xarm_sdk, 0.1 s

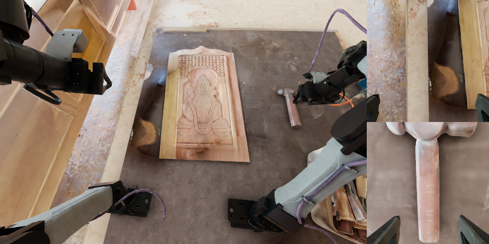R 411 -431 79, 8 4 -100, -1 -100 -4, 54. L 282 274 308, 48 0 -88, -1 -100 -1, 90. Camera 60 0 601, 40 7 -91, 9 -100 -4
right.set_servo_cartesian([411.0, -431.2, 79.2, -177.8, -4.6, -0.9])
right.set_gripper_position(512)
left.set_servo_cartesian([282.0, 273.9, 308.0, -179.3, -28.4, -1.0])
left.set_gripper_position(850)

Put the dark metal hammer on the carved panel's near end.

right.set_servo_cartesian([436.9, -432.1, 80.0, -180.0, -6.8, -0.2])
right.set_gripper_position(521)
left.set_servo_cartesian([282.0, 273.8, 308.1, -179.3, -28.4, -1.0])
